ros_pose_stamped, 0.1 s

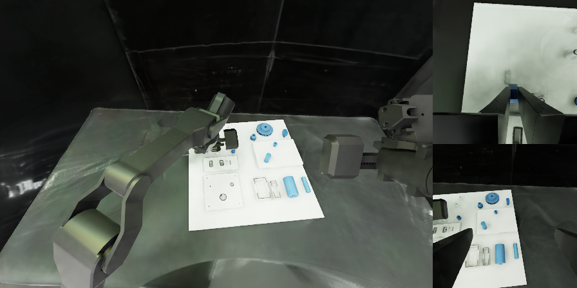R 353 -248 280, 76 1 -65, 1 -100 0, 86. L 512 42 49, 45 8 -89, 17 -99 0, 6. Camera 153 -3 551, 59 2 -81, 2 -100 -1
right_pose: {position: {x: 0.3530, y: -0.2478, z: 0.2799}, orientation: {x: -0.908, y: -0.007, z: -0.420, w: 0.003}}
right_gripper: {position: 0.0858}
left_pose: {position: {x: 0.5118, y: 0.0416, z: 0.0490}, orientation: {x: -0.968, y: -0.081, z: -0.235, w: 0.020}}
left_gripper: {position: 0.0060}

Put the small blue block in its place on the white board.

right_pose: {position: {x: 0.3530, y: -0.2478, z: 0.2798}, orientation: {x: -0.907, y: -0.006, z: -0.420, w: 0.002}}
right_gripper: {position: 0.0860}
left_pose: {position: {x: 0.4764, y: 0.0298, z: 0.0505}, orientation: {x: -0.970, y: -0.062, z: -0.236, w: 0.015}}
left_gripper: {position: 0.0021}
